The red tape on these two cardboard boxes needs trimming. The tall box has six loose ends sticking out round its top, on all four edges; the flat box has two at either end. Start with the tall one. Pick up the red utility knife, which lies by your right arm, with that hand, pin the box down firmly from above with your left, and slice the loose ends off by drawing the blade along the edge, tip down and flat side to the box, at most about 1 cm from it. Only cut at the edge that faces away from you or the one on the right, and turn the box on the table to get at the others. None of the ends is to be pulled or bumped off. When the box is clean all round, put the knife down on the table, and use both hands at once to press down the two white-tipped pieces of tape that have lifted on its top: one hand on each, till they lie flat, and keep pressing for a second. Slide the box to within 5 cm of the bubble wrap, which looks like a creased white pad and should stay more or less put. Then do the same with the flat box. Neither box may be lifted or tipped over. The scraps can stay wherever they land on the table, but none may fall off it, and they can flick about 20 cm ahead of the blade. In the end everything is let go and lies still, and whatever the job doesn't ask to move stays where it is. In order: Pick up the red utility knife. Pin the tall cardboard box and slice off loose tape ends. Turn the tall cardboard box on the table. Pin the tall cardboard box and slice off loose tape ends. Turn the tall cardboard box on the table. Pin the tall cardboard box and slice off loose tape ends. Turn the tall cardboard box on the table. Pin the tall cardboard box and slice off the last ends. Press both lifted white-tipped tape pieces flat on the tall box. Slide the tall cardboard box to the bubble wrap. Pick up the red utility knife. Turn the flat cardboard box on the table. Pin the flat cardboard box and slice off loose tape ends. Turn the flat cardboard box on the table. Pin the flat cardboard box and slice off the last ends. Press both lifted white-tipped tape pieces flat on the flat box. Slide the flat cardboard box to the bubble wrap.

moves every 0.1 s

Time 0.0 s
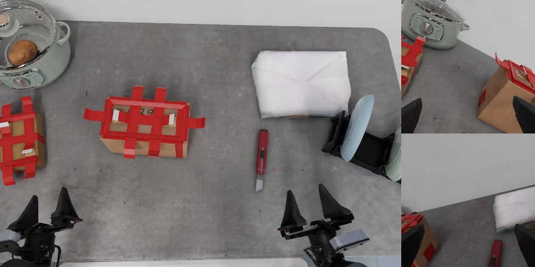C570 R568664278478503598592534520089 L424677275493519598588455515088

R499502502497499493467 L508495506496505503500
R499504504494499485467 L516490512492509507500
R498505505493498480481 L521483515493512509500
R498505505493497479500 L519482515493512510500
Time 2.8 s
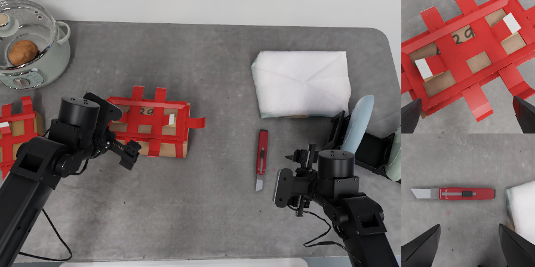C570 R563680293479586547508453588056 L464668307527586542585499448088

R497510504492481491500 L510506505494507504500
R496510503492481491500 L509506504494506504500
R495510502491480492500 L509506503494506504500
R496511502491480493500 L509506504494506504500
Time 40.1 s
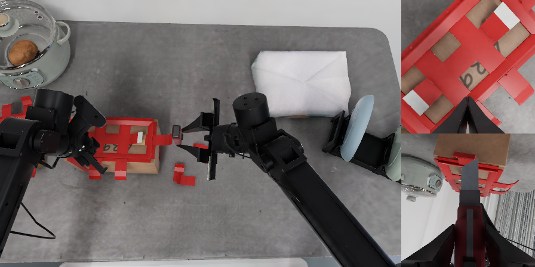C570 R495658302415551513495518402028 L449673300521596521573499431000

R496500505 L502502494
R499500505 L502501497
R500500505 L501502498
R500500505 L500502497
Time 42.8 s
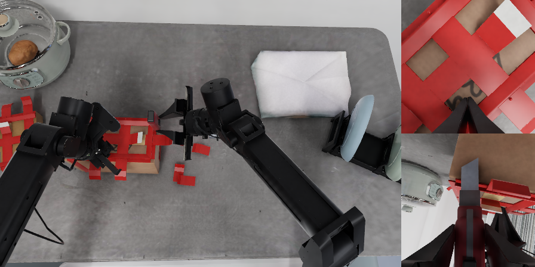C570 R482671313415552510500519402028 L453684301521596520573498432000

R499498483 L483529478486499511500
R499497482 L483529478486499511500
R499499481 L482529478486499511500
R497500477 L482529478486499511500
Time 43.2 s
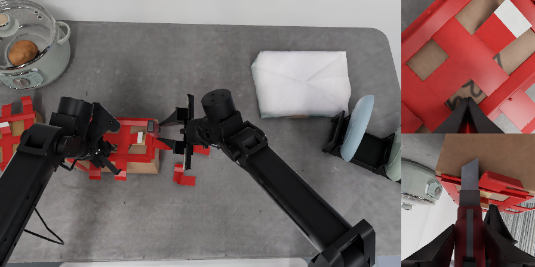C570 R482670307416552512498520402028 L453684301521596520573498432000

R496500476498498501490 L483529478485499511500
R500498480 L483529478485499511500
R503498482 L482529477486499511500
R513491488 L482529478486499510500
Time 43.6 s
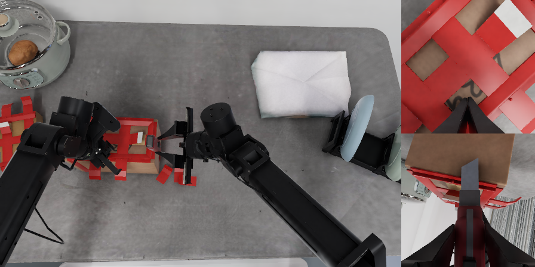C570 R482669300415552511499519402028 L453684301521596520573498432000

R520485492 L482529478486499511500
R517487495 L483529477486499511500
R514490497 L483529477486499511500
R512491498 L482529478486499511500
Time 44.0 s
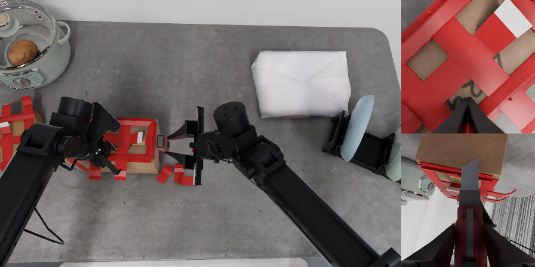C570 R488665299415552512498519402028 L453684301521596520573498432000

R510487498 L483529478486499511500
R509488499 L483529478485499511500
R507492498 L482529477485499510500
R506493498 L482529477486499510500
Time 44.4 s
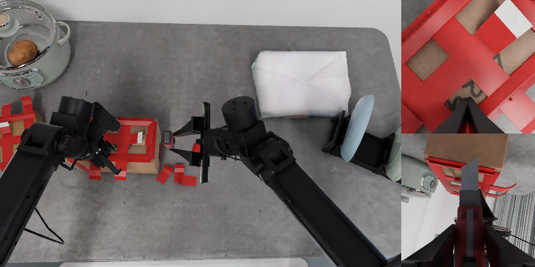C570 R491661300415552511498519402028 L453684301521596520573498432000

R505492498 L483529477486499510500
R505492498 L483529477486500510500
R506493498 L483529477485500510500
R505495498 L483529477485499510500
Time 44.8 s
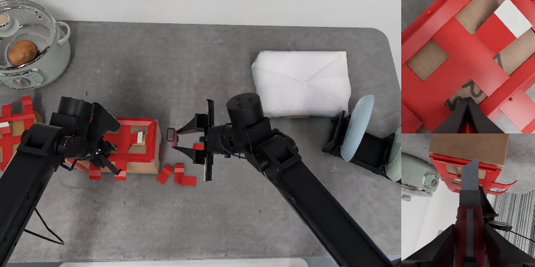C570 R493659301415552511498519402028 L453684301521596520573498432000

R503496497 L483529477485499510500
R501497497 L483529477485499510500
R500498497 L483529477486499510500
R500498497 L483529477486499510500
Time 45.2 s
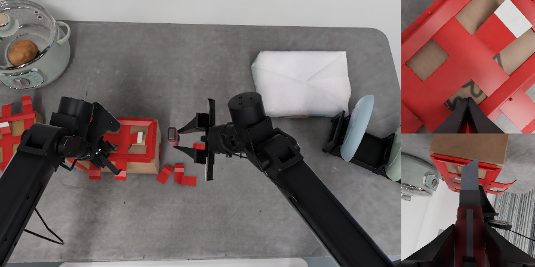C570 R493658301415552511499519402028 L453684301521596520573499432000

R500499497 L483529477485499510500
R500498497 L483529477485499510500
R500499498 L483529477485499510500
L483529477485499510500
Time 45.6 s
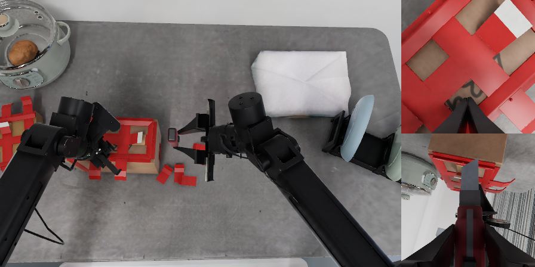C570 R493658300415551511499519402028 L453684301521596520573498432000

L483529477485499510500
L483529477485499510500
R497500498 L488521483489500508500
R494500497 L492513488493500505500
R492500497 L495507493496499503500
R491501498500502500490 L499501498498499500500
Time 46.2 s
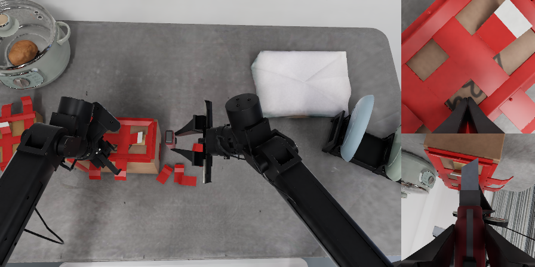C570 R491657299415551510500519402028 L453684301521596520573498432000

R492501499 L498488499
R493501500 L496475500
R495501500500503499490 L496472501
R495501500 L489484513500500502500
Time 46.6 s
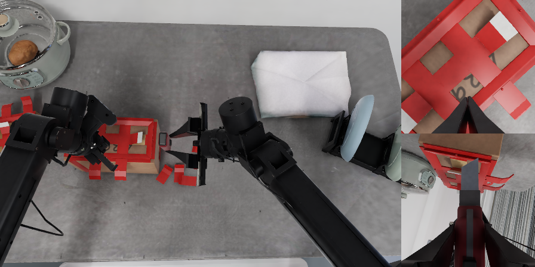C570 R489658298415551511499519402028 L452675302520596518574497432000

R494501500 L482497525499501504500
R494501500 L481501528500501504500
R494501500 L480501528500501504500
R494501500 L479500530500501505500
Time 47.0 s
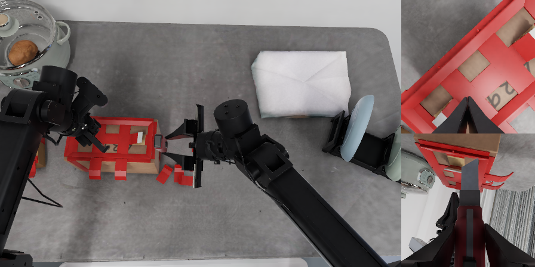C570 R487657297415552511498519402028 L446675312517597518574499432000

R494502500500503500490 L477502533500500505500
R496502502 L484503520500500504500
R497501502 L484503519500501504500
R496500501 L481501527500501504500
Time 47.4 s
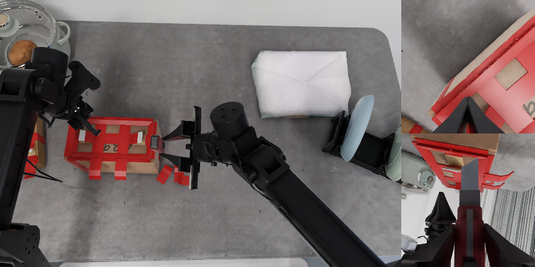C570 R485658296415552512497519402028 L440675322514597519573502432000

R494500500 L476503534500500504500
R495500501 L483504519499500504500
R495501501 L489513510495501504500
R493501500500503500490 L490520510492502503500
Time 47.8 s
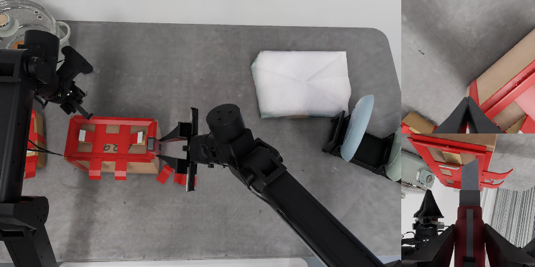C570 R484658295415552513497519402028 L434676330511598517573504432000

R494501501 L491534506489502503500
R497502502 L493541497488501503500
R499502503 L496528496492501502500
R500502503 L495515491494501501500
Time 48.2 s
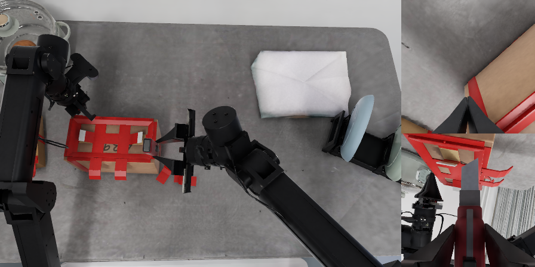C570 R482657295415551513496519402028 L433688330510599505573496431000

R500502503 L493509483494501501500
R500502503 L486505474493502500500
R500502502 L478501469492502500500
L481502473492501500500
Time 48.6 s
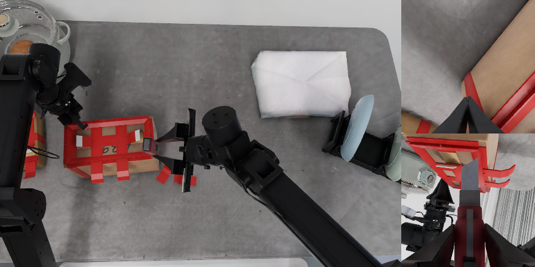C570 R482658295416552514495519402028 L428688322511599500572492431000

L484503471493501499500
L485503464493502498500
L489502470493502498500
L491502470496502498500
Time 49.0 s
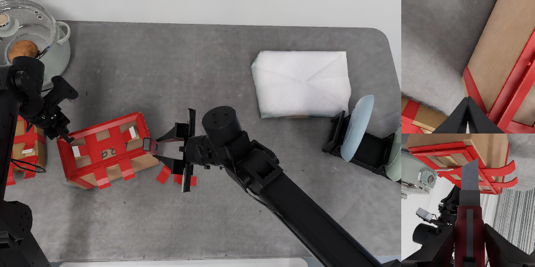C570 R482658295416552514495519402028 L423688312512599495571488431000

L492502464
L495501469498501498500
L498502471
L499502466501500498500
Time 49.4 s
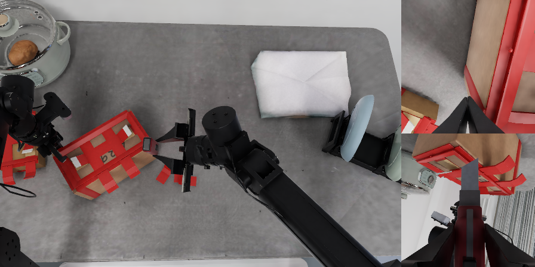C570 R482658295416552514495519402028 L421688301513599496571488431000

L500501470
L504500471501501498500
L506502467502501498500
L507500471
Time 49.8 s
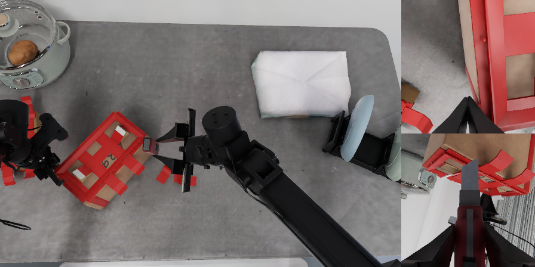C570 R482658295416552514495519402028 L421688290513599500571491431000

L510500472501500498500
L513501467502500498500
L513501471
L515501474500500498500
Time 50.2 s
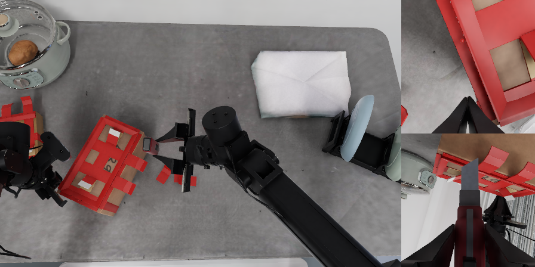C570 R482658295416552514495519402028 L424688280512599504572494431000

L519501471502499498500
L523500468501500498500
L522501472501499498500
L512493484
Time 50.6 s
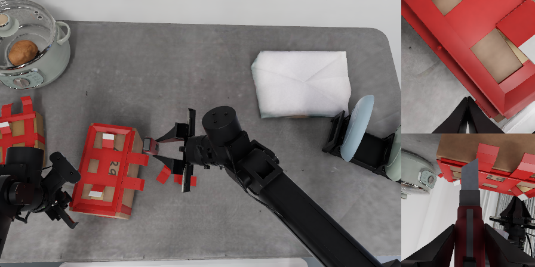C570 R482658295416552514495519402028 L431687270512599507572496431000

L502485494
L497473500
L495465502
L496470501
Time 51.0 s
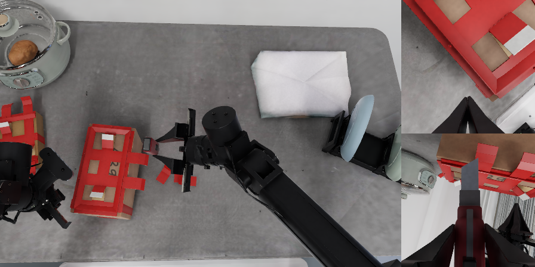C570 R482658295416552514495519402028 L431677271513599508573496431000

L508484510503501497500
L518493521507501494500
L522495529510500492500
L514496522508499494500
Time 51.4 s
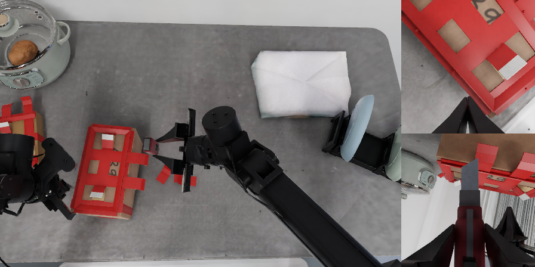C570 R482658295416552514495519402028 L436674277519597514572496431000

L512497518506499495500
L512497517506499496500
L513497519506499496500
L510497516505499496500
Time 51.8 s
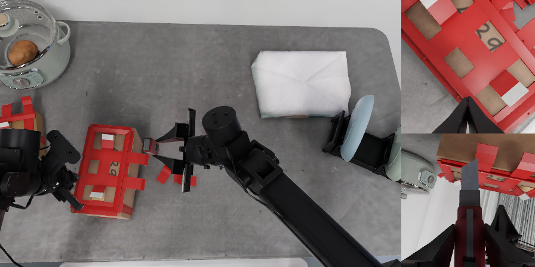C570 R482658295416552514495519402028 L440674282524595521572497431000

L508498513504499497500
L507497511504500497500
L506498510504500498500
L505498510503500498500
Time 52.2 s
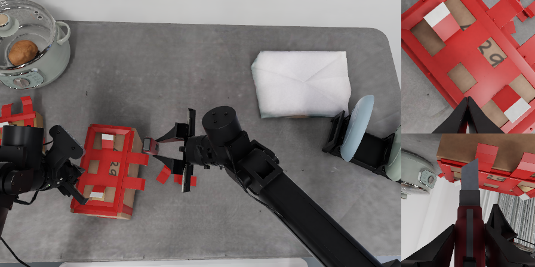C570 R482658295416552514495519402028 L442673286527593525572498431000

L505499509503500498500
L505499509503500498500
L504498508503499499500
L502499505
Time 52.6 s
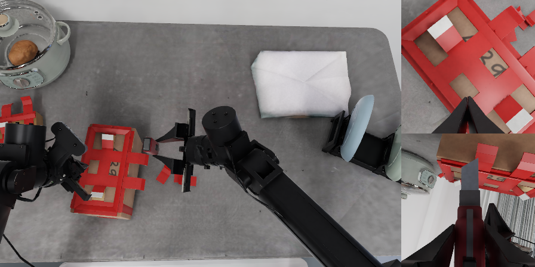C570 R482658295416552514495519402028 L444673288528592527573498431000

L500500503
L500500502
L500501502
hold
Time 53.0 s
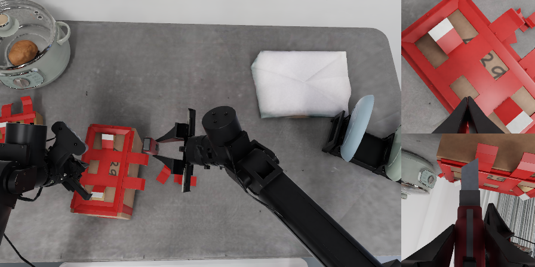C570 R482658295416552514495519402028 L444673288528592528573499432000

hold
hold
hold
L499512503
L500523505
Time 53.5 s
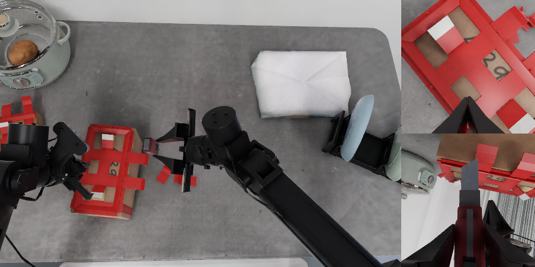C570 R482658295416552514495519402028 L444676289528592528573498432000

R489502510 L500524505
R478504520501501500490 L500519505
R476508519 L496519497497500502500
R478509514 L491522490493500505500
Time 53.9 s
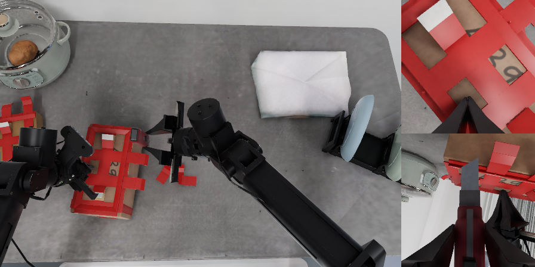C570 R475661301416552515494519402028 L444683289528592527573498432000

R481512509 L487527481489499508500
R482515506 L482536474484499511500
R488510503 L481534474484498511500
R490509502 L482530475485498511500
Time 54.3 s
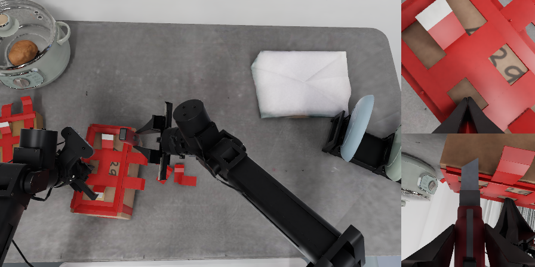C570 R469666303416552515494519402028 L444684289528592528573499431000

R489512502 L482530476485498511500
R490512496 L482530476485498511500
R493508491 L482530476485498511500
R496501487 L482530476485498511500
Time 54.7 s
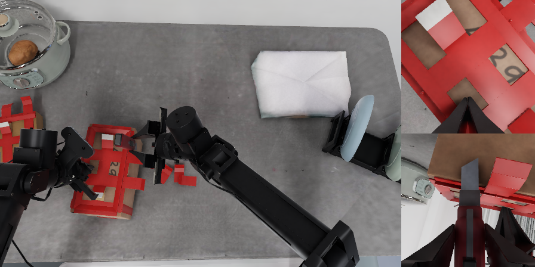C570 R467672301416553515494519402028 L444684289528592528573499432000

R498497484 L482530476485498511500
R497495482 L482530476485498511500
R496496479 L482530476485498511500
R495496476 L482530476485498511500
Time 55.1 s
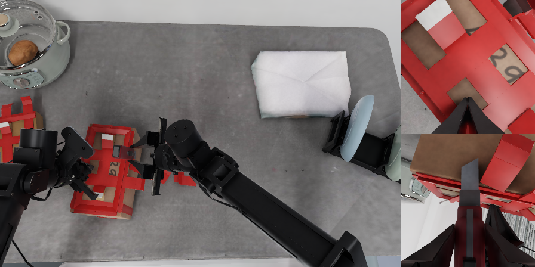C570 R466671294417553516494520402028 L444684289528592528573499432000

R496497478 L482530476485498511500
R498496482 L482530476485498511500
R498497483 L481530476485498511500
R497497482 L482530476485498511500
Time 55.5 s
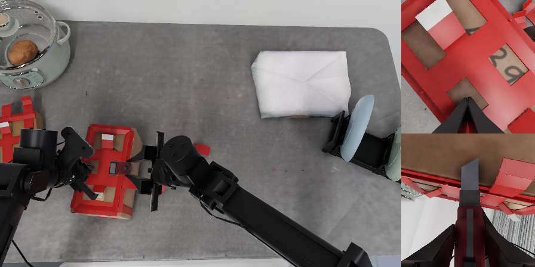C570 R466671286416553515495520402028 L444684289528592528573499431000

R497496483 L482530476485498511500
R498496483 L482530476485498511500
R498496482 L482530476485498511500
R496497476 L482530476485498511500
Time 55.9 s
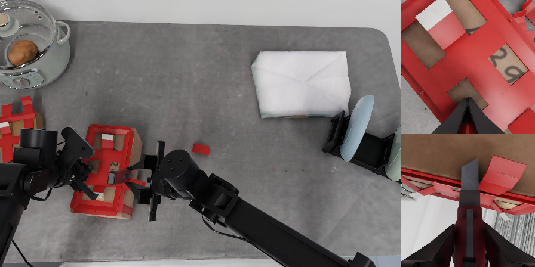C570 R466671282417553520491522403028 L444684289528592528573499432000

R494497472498497501490 L482530476485498511500
R495497472498497501490 L482530476485498511500
R501497481 L482530476485498511500
R512489488 L482530476485498511500
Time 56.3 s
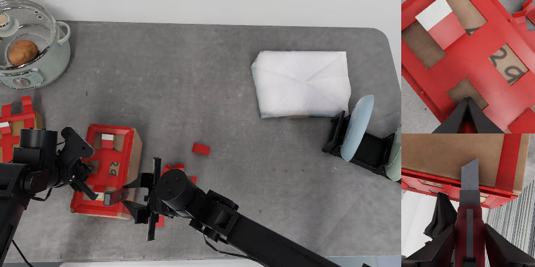C570 R466670272417553516494520402028 L444684289528592528573499431000

R519482493 L482530476485498511500
R516484496 L482530476485498511500
R513488499 L482530476485498511500
R512490500 L482530476485498511500
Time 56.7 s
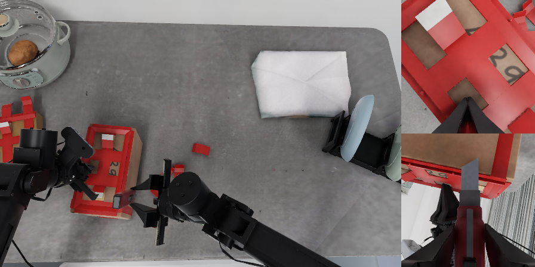C570 R471665271417553517493520402028 L444684289528592528573499431000

R512488500 L482530476485498511500
R509487500 L482530476485498511500
R507489499 L482530476485498511500
R506490499 L482530476485498511500
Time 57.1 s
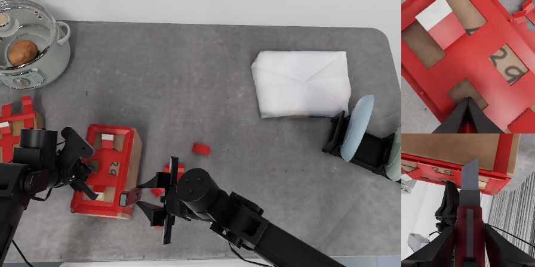C570 R474662271417553517493520402028 L444684289528592528573499431000

R505491500 L481530476485498511500
R505491500 L481530476485498511500
R505491500 L482530476485498511500
R504491500 L482530476485498511500
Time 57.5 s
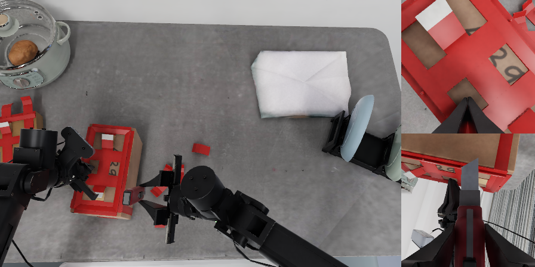C570 R476659272417553517493520402028 L444684289528592528573499431000

R502493499 L482530476485498511500
R501496499 L482530476485498511500
R501496499 L482530476485498511500
R501496499 L482530476485498511500
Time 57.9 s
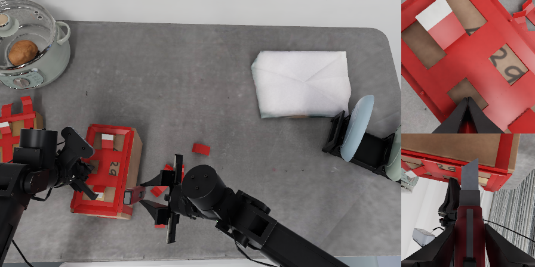C570 R476659272417553516493520402028 L444684289528592528573499431000

R500496499 L481530476485498511500
R500497499 L482530476485498511500
L482530476485498511500
L482530476485498511500
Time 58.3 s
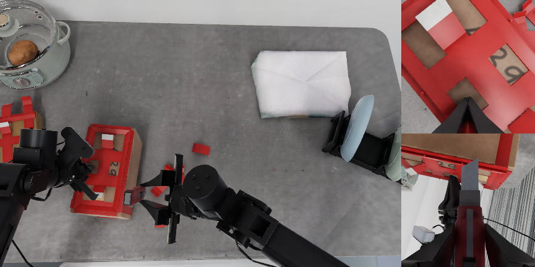C570 R476658271416552516494520402028 L444684289528592528573499432000

L482530476485498511500
L481530476485498511500
R514507499501499494490 L484525479487498509500
R527515499501497487490 L487520483489499508500
R529517499501497486490 L489519484490499507500
R530519497501497485490 L490516486492499506500
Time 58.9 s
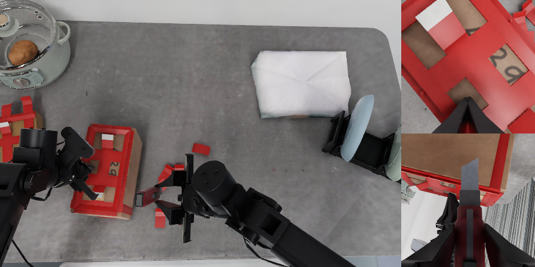C570 R485662271423563515499522402028 L444684289528592528573499432000

R533519496502496484490 L492512490494499504500
R530517498502497485490 L494510491494499503500
R531518499502497485490 L496505493496500502500
R534519499502497483490 L498499496497500501500
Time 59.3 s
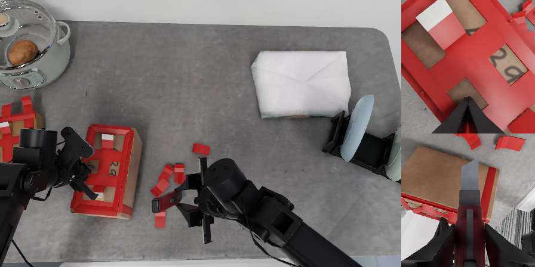C570 R496668271435575513508524403028 L444684289528592527573498432000

R531517499502498485490 L499498497
R532518498502497484490 L499486496498500501500
R535519499502497483490 L498474495
R533519498501497484490 L499473496
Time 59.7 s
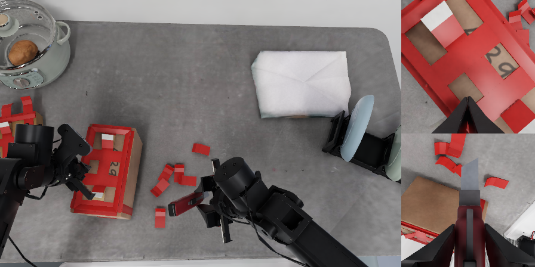C570 R508673271449585513516524404028 L443678288527593525573497432000

R533519498501497483490 L501483493501499499500
R536520497501497482490 L502493490501498498500
R534519498502497484490 L502496491
R534519498502497483490 L503496491501498498500
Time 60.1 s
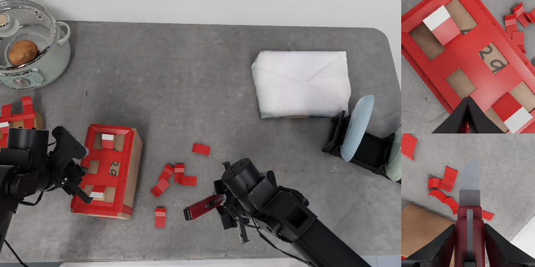C570 R519679270465593513525523406028 L444675286527592527575498433000

R536519498502497482490 L504495490502498498500
R534518498501497483490 L504495492502498498500
R536518498501497483490 L504496493502498498500
R538519498501497482490 L503496493503498498500
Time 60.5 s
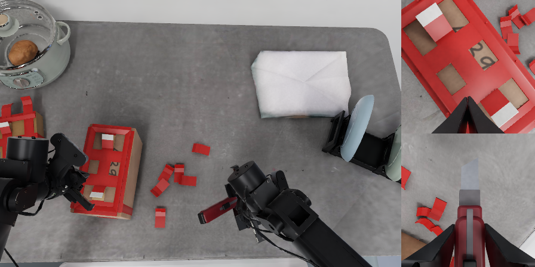C570 R531685270482597514533520408028 L445674283528591530576498435000

R535516497501497483490 L503496493503498498500
R535516498502497483490 L502496495502498498500
R538518498502497482490 L502497495502498498500
R536516498502497483490 L502497495
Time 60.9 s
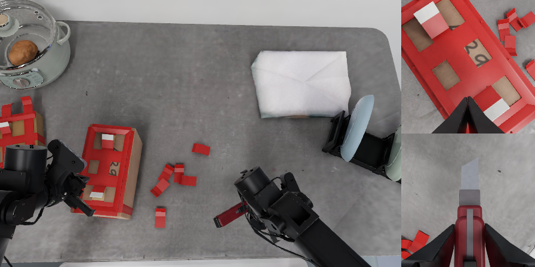C570 R543692270500599516540515410028 L446673280528590533578498437000

R536515498502497483490 L503497495502499498500
R538516498502497481490 L503498495
R535514499502497483490 L503498495502499498500
R535514500502497483490 L503497495502499498500
